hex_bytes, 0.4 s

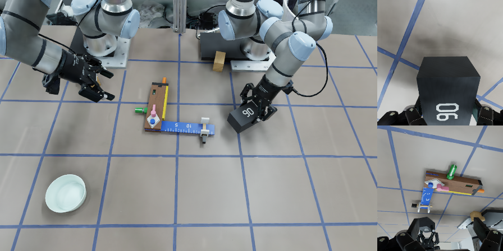R -214 585 479, 65 74 14, -20 0 98, 87. L 254 722 478, -29 94 -18, 53 0 -85, 71. Camera 803, 4 86 51, 100 -5 0

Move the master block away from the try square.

8008008008008008000149948997F57907FE6D1A45
